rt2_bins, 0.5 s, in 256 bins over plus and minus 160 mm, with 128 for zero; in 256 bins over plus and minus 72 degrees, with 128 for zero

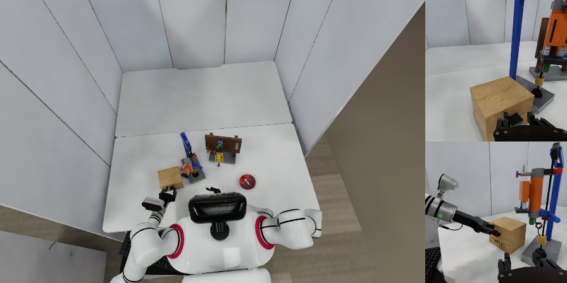R 263 42 121, 51 82 -26, 85 -53 0, 45. L 313 234 91, 84 -28 -47, -31 -95 0, 38. Camera -112 20 1326, 49 -3 -87, -10 -100 -2

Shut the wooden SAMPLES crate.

0 128 128 128 128 128 128 72 114 133 147 128 128 128 95
